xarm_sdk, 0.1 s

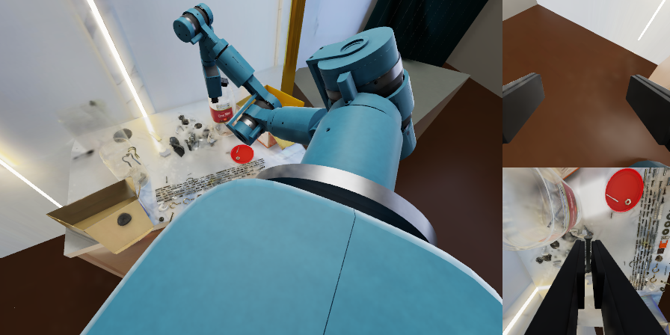R 482 -653 261, 6 -7 -100, -65 75 -9, 5. L 527 426 45, 74 2 -67, 0 -100 -3, 72. Base. Head -63 54. Camera 27 -56 841, 26 -52 -81, -89 -45 0
right.set_servo_cartesian([481.7, -652.8, 260.8, -174.8, 0.3, -138.9])
right.set_gripper_position(60)
left.set_servo_cartesian([527.4, 426.2, 44.7, -177.8, -48.1, -1.7])
left.set_gripper_position(850)
base.move(0.0, 0.0, 0.0)
head.move(-63.0, 54.3)

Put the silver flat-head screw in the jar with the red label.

right.set_servo_cartesian([501.5, -701.6, 274.0, -173.7, 0.2, -135.9])
right.set_gripper_position(8)
left.set_servo_cartesian([527.3, 426.4, 44.4, -177.8, -48.1, -1.7])
base.move(-0.1, 0.1, 0.0)
head.move(-62.9, 54.3)
